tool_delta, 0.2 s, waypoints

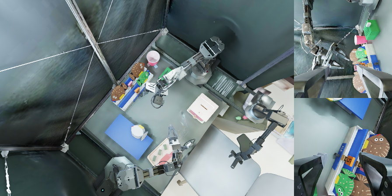R 5 1264 305, -47 85 -25, -88 -43 19, 58. L 135 1242 104, -10 7 99, -2 100 -7, 55. Camera 1511, -1 97 22, 100 1 0

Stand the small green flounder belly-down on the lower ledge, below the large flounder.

R521484520489512486501 L511496499507499498501
